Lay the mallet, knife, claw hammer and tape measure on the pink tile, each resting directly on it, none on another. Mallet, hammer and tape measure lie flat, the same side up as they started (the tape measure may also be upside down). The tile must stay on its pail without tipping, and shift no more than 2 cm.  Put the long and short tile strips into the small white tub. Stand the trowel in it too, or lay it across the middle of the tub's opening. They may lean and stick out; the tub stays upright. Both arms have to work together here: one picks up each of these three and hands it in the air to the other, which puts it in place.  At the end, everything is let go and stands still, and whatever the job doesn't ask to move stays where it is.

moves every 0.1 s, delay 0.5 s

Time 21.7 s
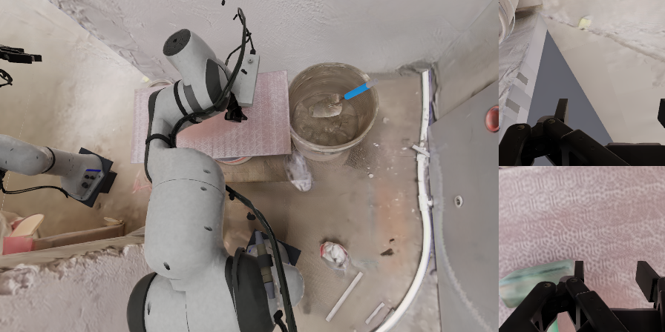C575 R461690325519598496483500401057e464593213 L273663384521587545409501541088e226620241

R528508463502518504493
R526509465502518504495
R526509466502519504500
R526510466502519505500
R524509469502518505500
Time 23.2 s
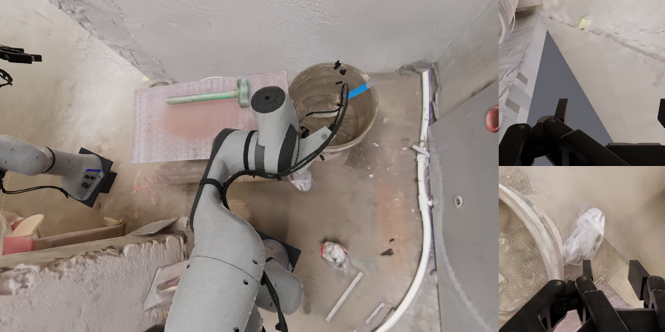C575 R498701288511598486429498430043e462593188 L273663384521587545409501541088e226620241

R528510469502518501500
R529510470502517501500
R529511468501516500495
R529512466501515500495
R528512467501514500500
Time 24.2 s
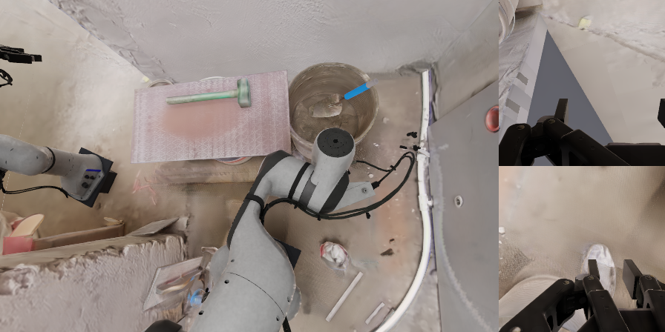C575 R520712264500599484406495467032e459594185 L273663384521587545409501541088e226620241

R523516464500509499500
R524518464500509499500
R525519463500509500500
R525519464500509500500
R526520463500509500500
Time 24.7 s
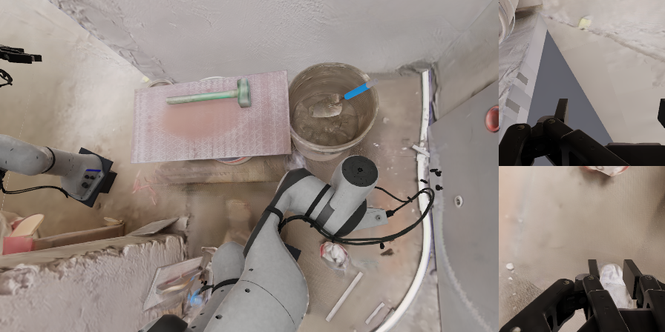C575 R529719250499599484402496481032e459594185 L273663384521587545409501541088e226620241

R527520463499508500500
R526520463499508500500
R526521462499508501500
R527521461499507501500
R527521462499507501500
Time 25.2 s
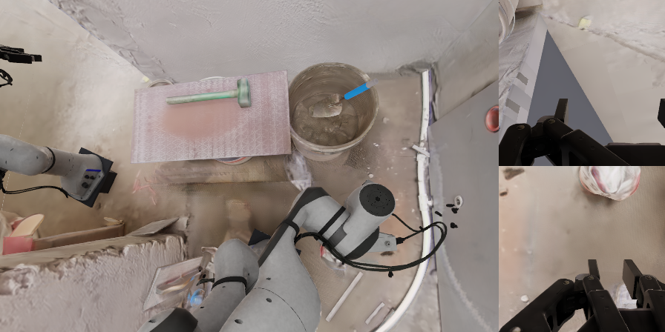C575 R537725237498599484400497494032e460594187 L273663384521587545409501541088e226620241

R529520461499507500500
R531520460498507500500
R532519460498507500500
R532520458498507501500
R532521457498507501500
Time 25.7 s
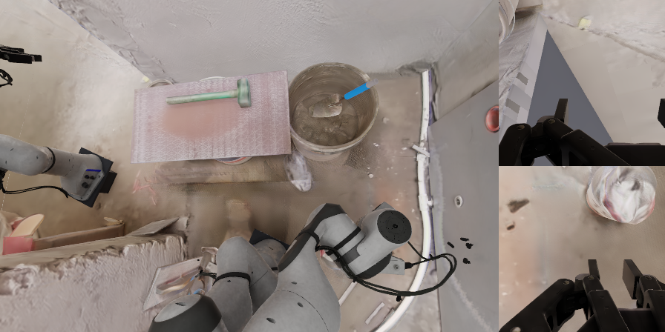C575 R544733224496599485400497506032e466593192 L273663384521587545409501541088e226620241

R531521457498507500500
R529522457499508500500
R526524457500509500500
R524524458500510500500
R522525456501510500500
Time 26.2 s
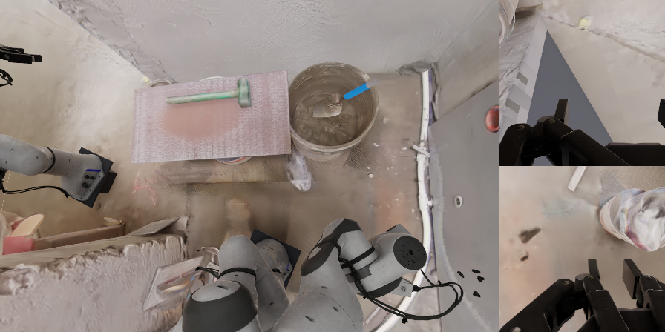C575 R552740210495599485402498518032e476593197 L273663384521587545409501541088e226620241

R521526455501511499500
R519526455501510499500
R517527454501510499500
R517527454502511499500
R516527456502510498500
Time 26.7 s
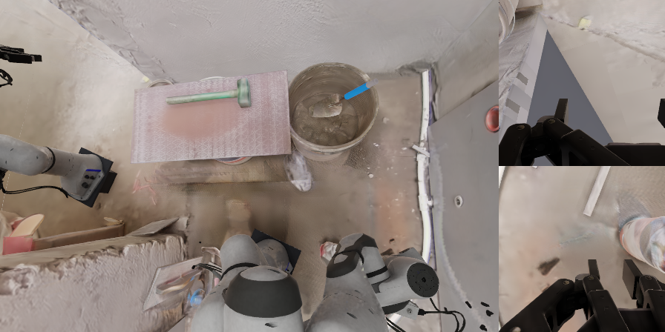C575 R558748196494599487405499530032e488595201 L273663384521587545409501541088e226620241

R516528456502510498500
R516529456502510498500
R516528457503510498500
R516528457503511498500
R516528457503511498500
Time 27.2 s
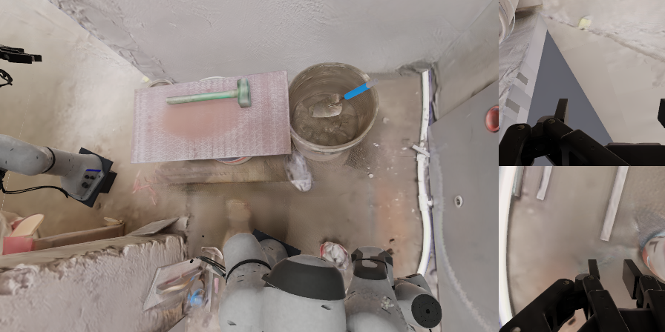C575 R562758181495599491411500545032e501600204 L273663384521587545409501541088e226620241

R516527460503510498500
R515521471503507498500
R514519476503505498500
R513517480502504498500
R513515481502504498500
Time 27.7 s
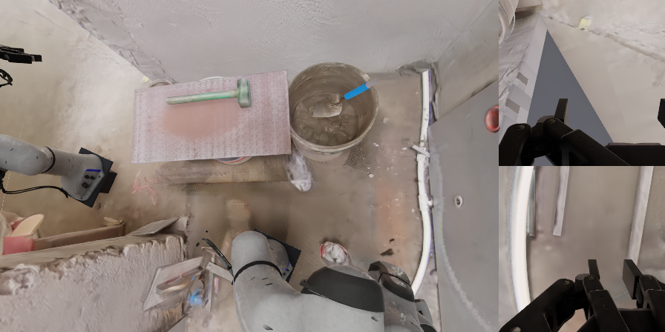C575 R564767166497600495419500558032e513606198 L273663384521587545409501541088e226620241

R512513482502504499500
R511511484502503499500
R510510487502502499500
R509509489502502499500
R509508489
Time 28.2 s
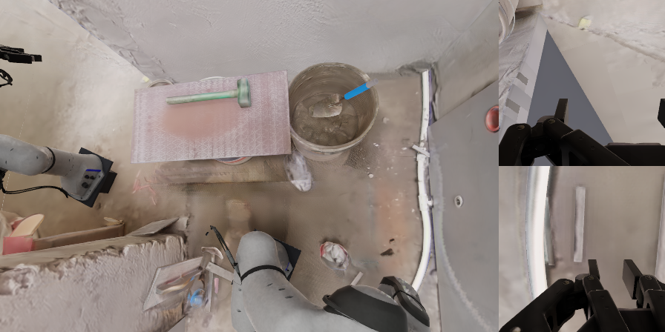C575 R566773157498600497424500565032e519612191 L273663384521587545409501541088e226620241

R509508489502502499500
R508507490
R508506492
R507505495
R507503497
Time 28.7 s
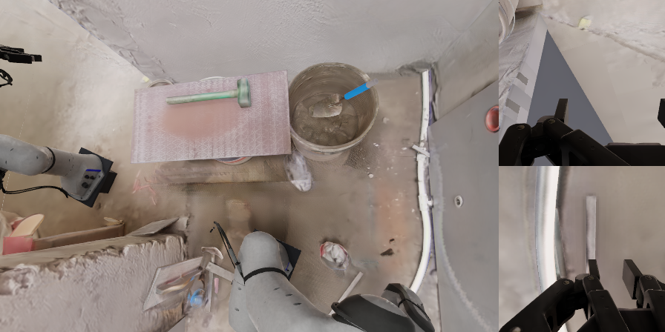C575 R567776152499600499427500569032e522615187 L273663384521587545409501541088e226620241

R506503498
R506502498
R506502497
R505502497
R503502499
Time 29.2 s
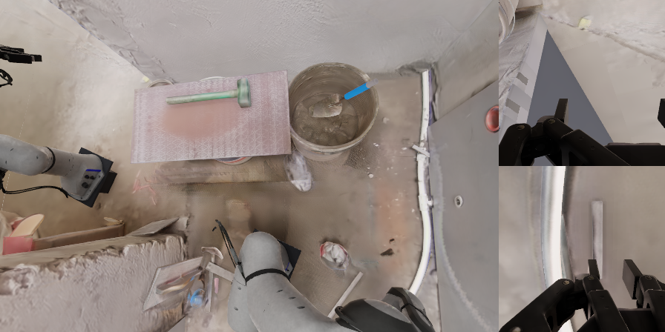C575 R568778150499600499428500570032e523616185 L273663384521587545409501541088e226620241

hold
hold
R499499502
R499499501
R499498501
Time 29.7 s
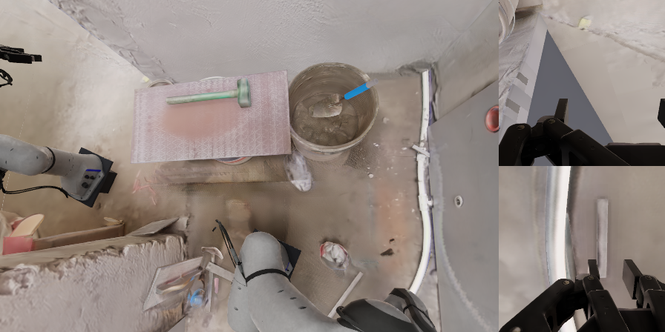C575 R569778149500600499428501569032e523617185 L273663384521587545409501541088e226620241

R499498500
hold
hold
hold
hold
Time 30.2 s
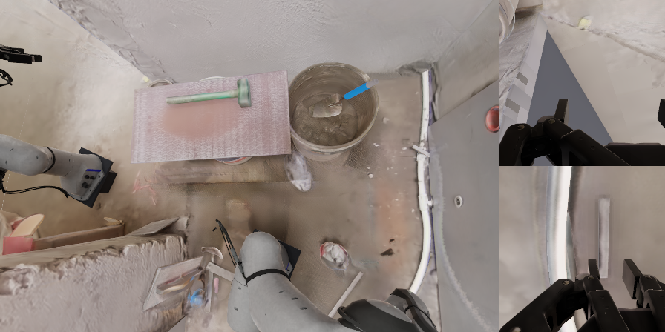C575 R569779150500600500428500569032e524617185 L273663384521587545409501541088e226620241

R496507496500498500500
R493515493500497500500
R491521491500496500500
R493525492
R498525494
R503523495497499498500
R505520497497500498500
R505518497497500498500
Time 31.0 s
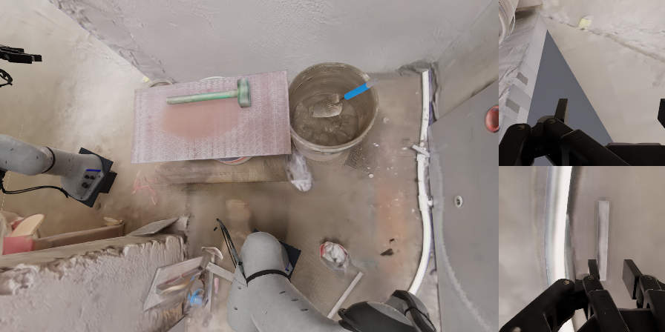C575 R567780149499600502426498568032e524618183 L273663384521587545409501541088e226620241

R504516497497500498500
R504514496497500498500
R503512496497500498500
R503511496497500498500
R503510496497500498500
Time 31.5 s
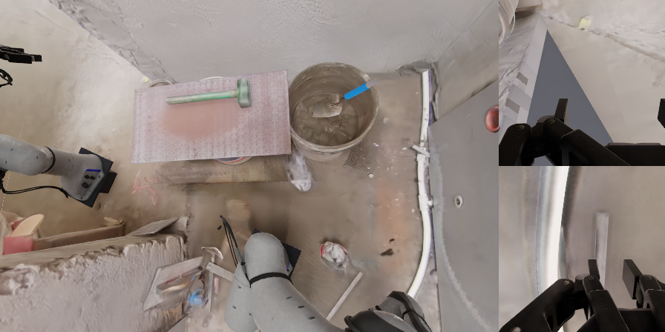C575 R566786148498600503425497567032e526622179 L273663384521587545409501541088e226620241

R503509497497500498500
R503508497497500498500
R503508497
R503507497
R502507497
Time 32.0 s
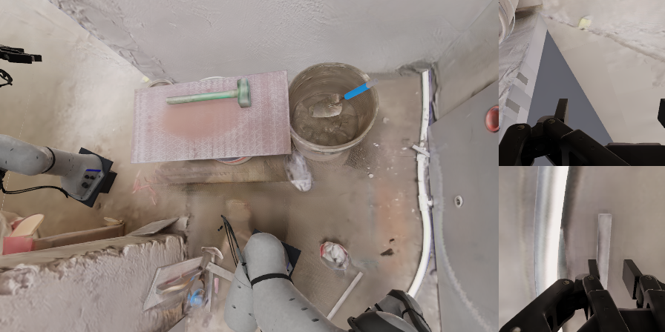C575 R566788148498600502425497567032e528624178 L273663384521587545409501541088e226620241

R501506497498500499493
R501504498499500500493
R501501499500500500488
R501499499500500500493
R501498500500500500489
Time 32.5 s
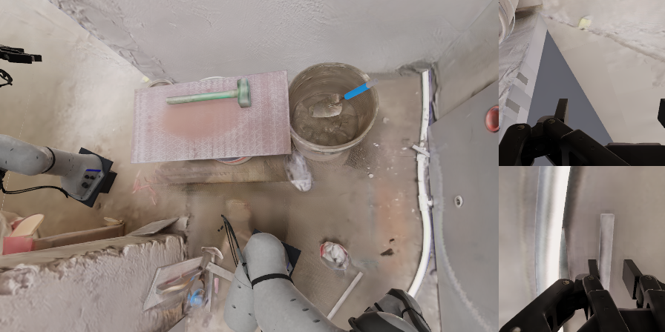C575 R567790148499600501426499567032e528625178 L273663384521587545409501541088e226620241

R500498500500500500494
R499498500500500500485
R499498500500500500489
R499498500500500500489
R499498500500500500489
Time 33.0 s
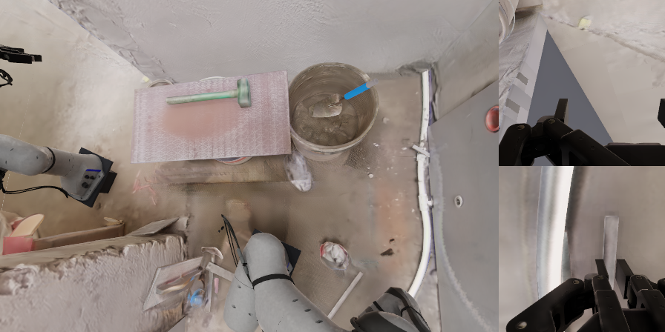C575 R567791147500600500425500567016e529626177 L273663384521587545409501541088e226620241

R499498500
R499498500
R499498500
R499498500
R499498500
R499498500
R499498500
hold
hold
R498499501
R498500501
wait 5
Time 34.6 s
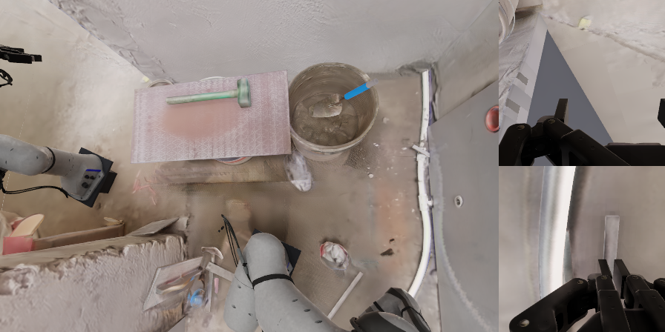C575 R567790147500600500426500567012e529626177 L273663384521587545409501541088e226620241

R500486500 L511497495500507499500
R500473500 L522495490501514499500
R497460505501498501490 L532493485501520498492
R494452512502497502490 L538491482500523497492
R493459515503496502490 L530491484500519496494
R488461522504494503490 L526491485499517496500
R483463526505493504490 L524491486499517497500
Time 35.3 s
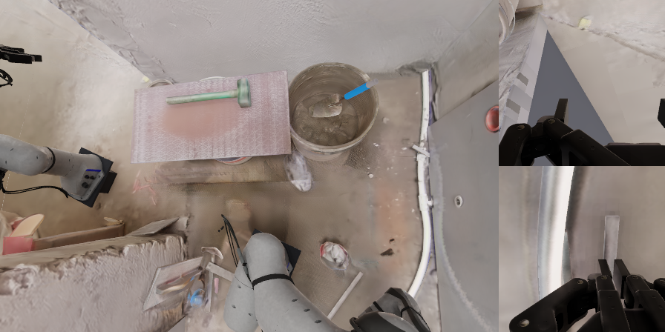C575 R567789146501600499426501567012e527624179 L274663384522587544410500544088e224620241

R479461528506491504490 L525491485500518497500
R483469522505493504490 L519492488499514497500
R483467523505492504490 L520492487499514497492
R482465524505492504490 L521492487499515497492
R480461527505491504490 L524491486499517497494
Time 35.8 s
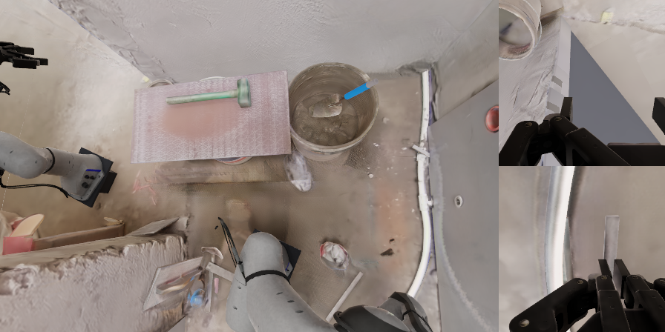C575 R565775150500600502423499564012e519613184 L285662380532586539422501562080e216621245

R484469521504493503490 L519492488499513498500
R483466522504493503490 L520492488499514498500
R482465523505492504490 L521492488499515498500
R480461526505491504490 L524492487499517498500
R485468520504493503490 L519493490498513498500
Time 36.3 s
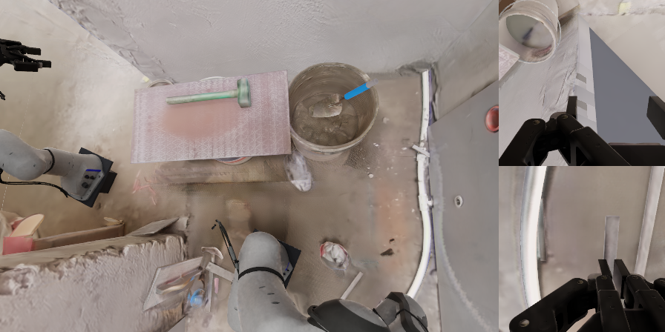C575 R560763158497600508418493557012e508604188 L292660376540585534433501575072e211621248

R484465520503494503490 L520494490498513498492
R482464522504493504490 L522493490498515498492
R480460524504492504490 L525493489498517498494
R485468518503495503490 L520494491498513499500
R484466518502495503490 L521494491498514499500
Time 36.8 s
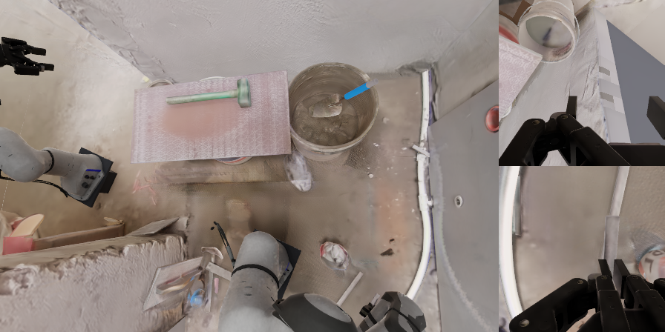C575 R555752166494599514413488548012e494597192 L299658372546584529446501584072e206621253

R482464520503494504490 L522493490498515499500
R480460523503493504490 L524492489498517498500
R485468517502495503490 L519493492498513499500
R485466517501495503490 L520494492498514499492
R483465518502494504490 L521493491498515499492
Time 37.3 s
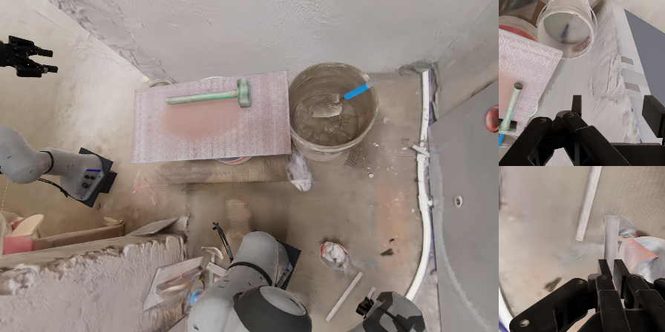C575 R550741174491598519409484539012e479593195 L305657369551583522459501591064e202620259

R481461521502493504490 L524493489498517499494
R485468515501495503490 L520494492498513499500
R484467515501494503490 L521493492498513499500
R482465517501493504490 L522493491498514499500
R481461520502492504490 L524492490498516498500
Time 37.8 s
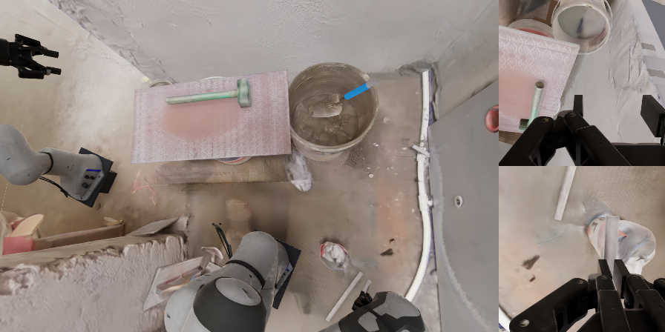C575 R545730182487596525407480530012e465592198 L312655366555583514474501597055e200618265

R486469514500494503490 L519493492498513499500
R486466513500494503490 L521494491498514499492
R484464514501493503490 L524493490499515499492
R482460518502492504490 L529492487499516499494
R488467512501494503490 L523494490498513499500
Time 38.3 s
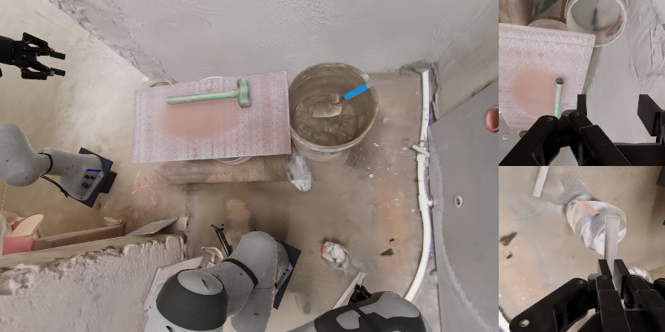C575 R539718191482594529405476521012e452593199 L319653362557582506489500599056e199615273

R489465513501494503490 L527494489498512499500
R488462515501493503490 L530494488498513499500
R486458519502492504490 L535493485499514498500
R490465515502494503490 L529494489499511499500
R489465518503494503490 L532494489499510498494
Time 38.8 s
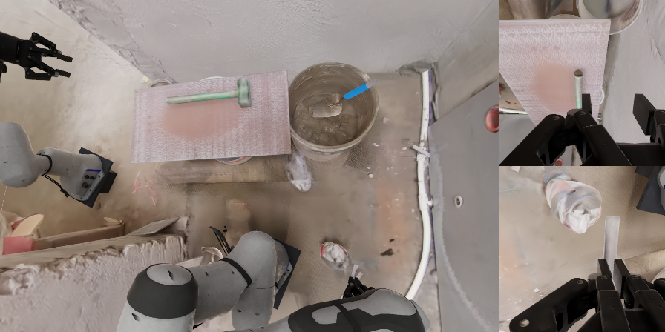C575 R533707198478592532404473511012e441596200 L327652358559581497505500600047e199612281

R487464521505493504490 L535494489499509498494
R485461524506491504490 L539493487499509497500
R483462527507488505490 L545494485499507497500
R481465529508486505490 L549495484500506497500
R483470526507487505490 L545496486500505498500
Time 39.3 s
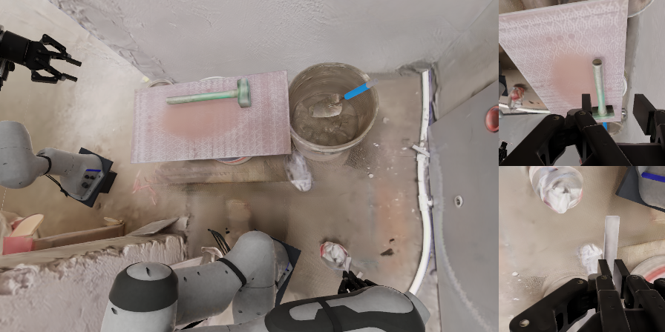C575 R528697204474591533404471502012e433599199 L336651352558581489518500598045e202608288

R483476524508487505490 L546496484500504498500
R483479524508486505490 L547496484500502498500
R485483521507487505490 L544496485
R484483521508487505490 L545497484500500498500
R483483522509486505490 L547497483499498498500
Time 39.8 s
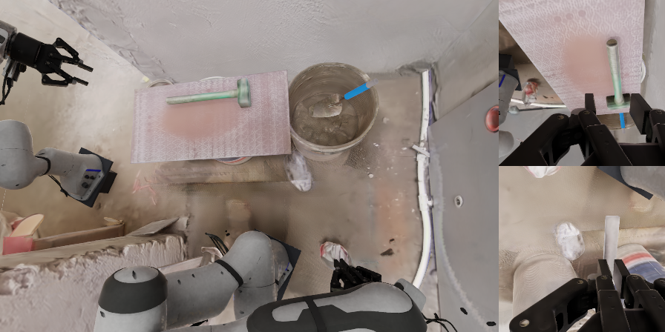C575 R521687215465586538406469483012e429602197 L350650345559579484526500596041e208603295

R485484520508487505490 L544497484499497498500
R485484521508487505490 L546497483498497498500
R484484522508486506490 L548497482498497498500
R485485520508487506490 L544497484498497498500
R485485521508486506490 L546497483498497498500
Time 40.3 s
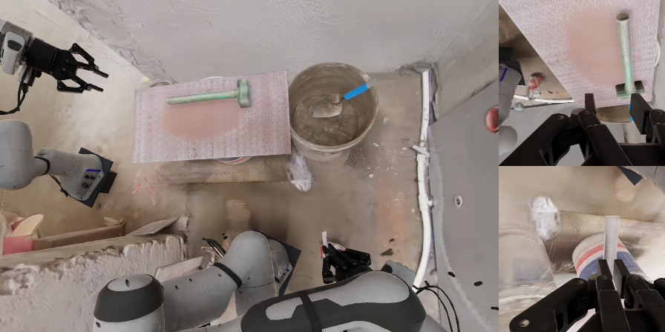C575 R514683225455580540412469463012e428602193 L364649339560578483529499596041e217599299

R484486522508485506490 L548497482498496498500
R486487520507487506490 L545497484499496498500
R484487523507486507490 L547497483499496498500
R481486526508485507490 L549497482498496498500
R482487525507486506490 L545497483498497498500
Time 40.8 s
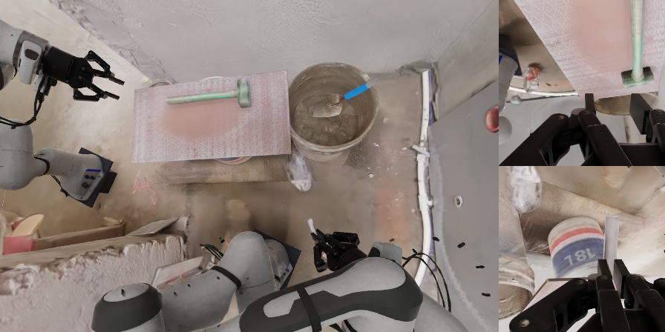C575 R506680234446573540422472444012e430602189 L378649331562577483528499596041e227595300

R479488528506486506490 L546498483498497498500
R477488531505486506490 L547498483498497498500
R476488532505487506490 L546498484498496498500
R474490534504487506490 L548497483498496498500
R473490534504488506490 L548497482498496497500
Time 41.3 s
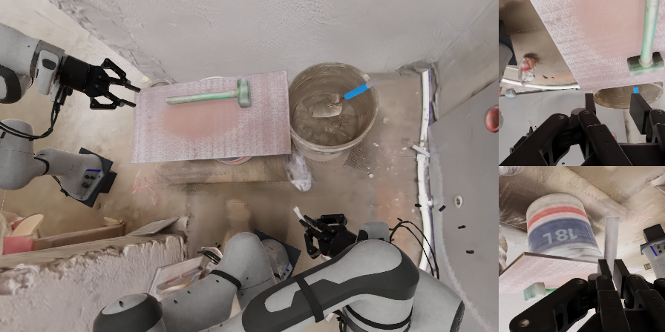C575 R499677244436566539434478428012e433601185 L392649324564576485525499597041e237593301

R474491533504489505490 L547497483498497497500
R474492534504489505490 L548498482498497497500
R475493536504489504490 L549498482498497498500
R476494536503490504490 L548498483498496498500
R478495538503490503490 L549497483498496497500
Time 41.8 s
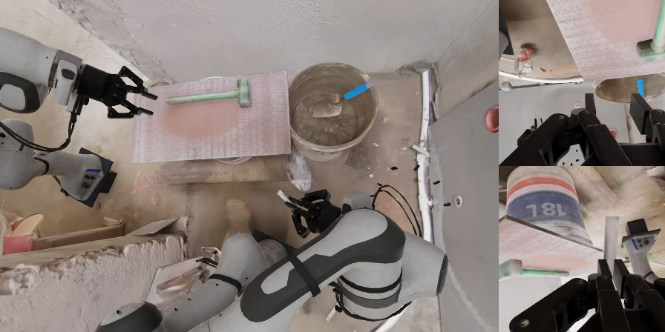C575 R489674256427560534448484416012e437600183 L405649317565574486523499597041e249592300

R478495540503490503490 L549498483499496497500
R480494540503490502490 L548498484500496498500
R480493541503489502490 L548498484500497498500
R480493542503489502490 L548498484500497498500
R482493541503490503490 L546498486500497498500
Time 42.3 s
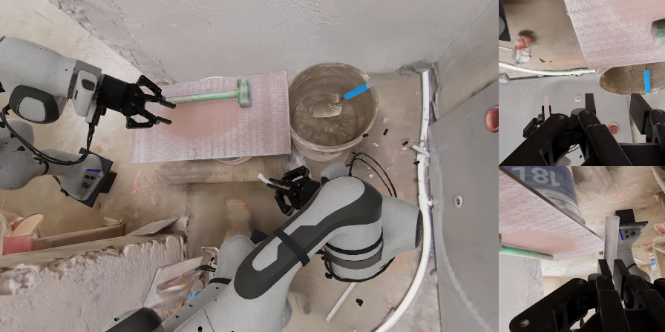C575 R477671269421554528461489409012e440599183 L420649310567573486521500598041e261593299

R489495533502493502490 L537498491500497498500
R492496529501494502490 L533498492500497498500
R494496526501495502490 L529497494500497498500
R493496525501495502490 L527497494500497498500
R494497524500495501490 L525497494500497498500
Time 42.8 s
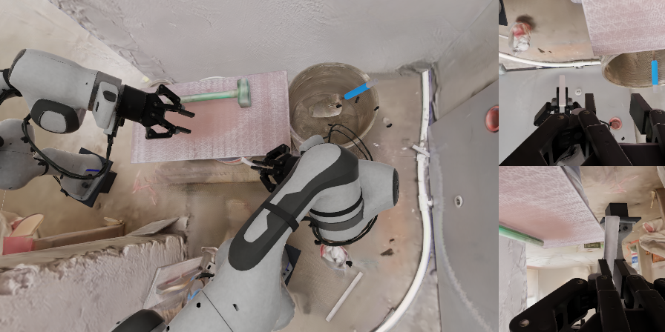C575 R466669281416550521473496404012e446597185 L433649302568572486519500598041e273595299

R495497521499496501490 L522497495500498498500
R497497519499496501490 L520498496
R498497518499497501490 L518498497
R498498518 L517498497
R497498518499498500490 L516498497501498498500
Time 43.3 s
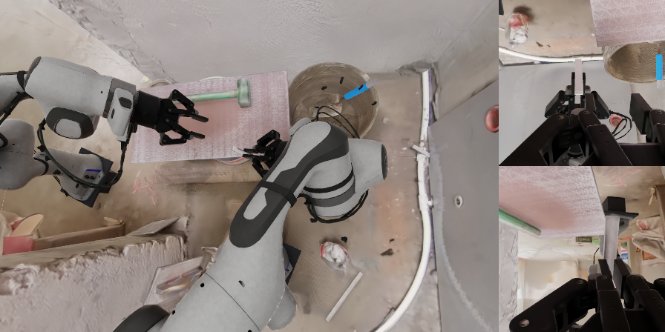C575 R461669288414548518480500402012e451595188 L441649299569571487517501598041e280598298

R497498517499497500490 L515498497
R499498514 L512498498
R501498512 L510498499
R503499511 L509498500
R503499510 L508498501
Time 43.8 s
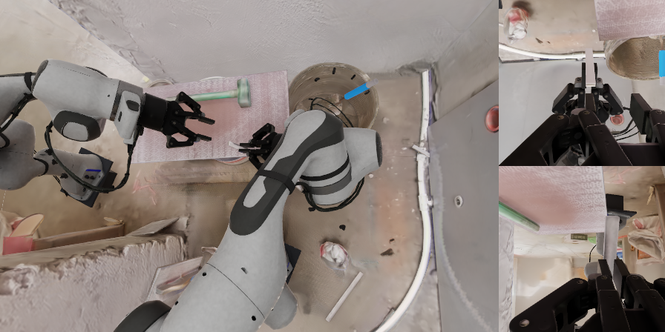C575 R459668292413547516483501401012e453594191 L445648297570571487517501599041e284599298

R503500509 L507498501
R502500506 L506499500
R501500503 L504500500
L503500500
hold
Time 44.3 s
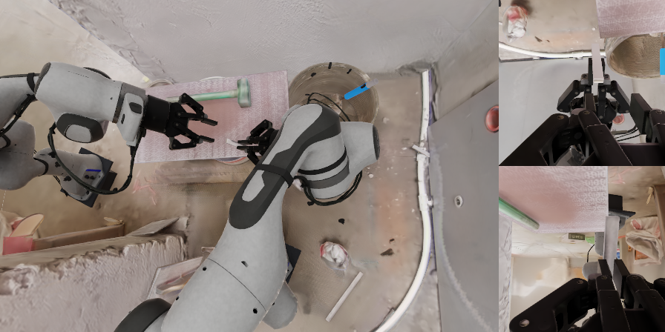C575 R458668294413547514485502401012e455593192 L447648297570570488517500599041e285600297

R500499498
R500500497
R500500497
R500500497
R500500497
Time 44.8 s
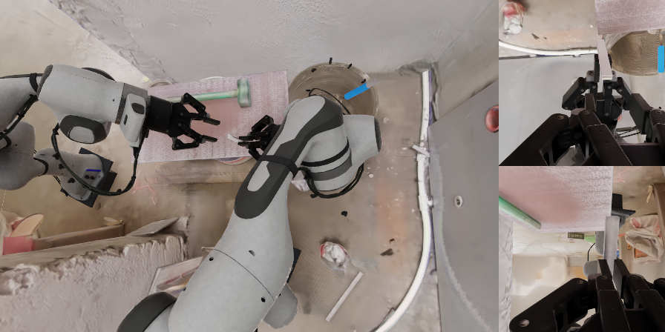C575 R459668296412546513485500401012e457593194 L449648297571570489516500599041e287601297

R500500497
R500500497
R500501497
R500501497
R500502497 L504509500
R500502497 L508515499
R500502498 L511520499500499501500
L510517499
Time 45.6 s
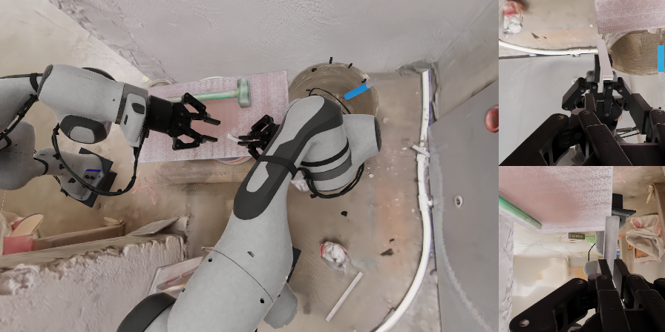C575 R459667296413547513485500401012e457593194 L449648297571569489516500599041e287601297

L511515499
L510511499
L510509499
L509508499
L509507499
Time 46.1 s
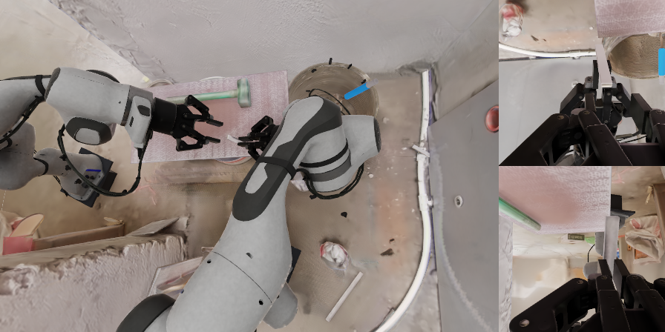C575 R459668295413547513485500401012e456593194 L450653297570570489515500599041e289602297

L507505499
L507505499
L508505499
L507504499
L506502499
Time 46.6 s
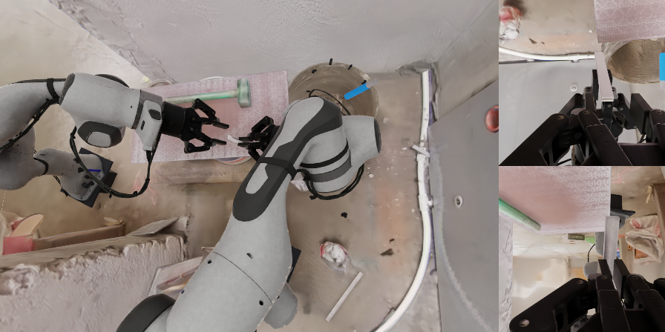C575 R459668295413547513485500401012e456593194 L452657296570571490515500599041e292603297

L504501500499500499460
L503500500499500499460
L503500500499500499462
L502500500499500499471
L502500500499500500480
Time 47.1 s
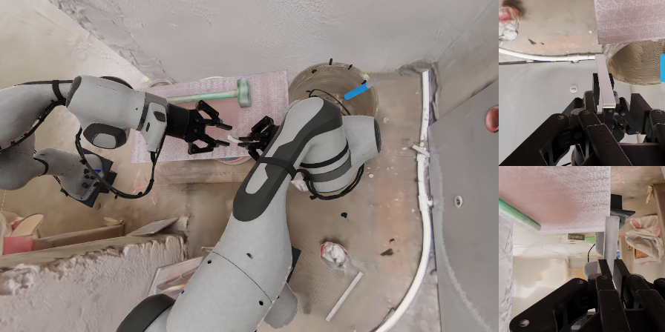C575 R459668295413547513485500401012e456593194 L454659296570571490515500599041e293604297

L502499502499500500487
L501499502499500500487
L501499502499500500487
L501500502
L501500502
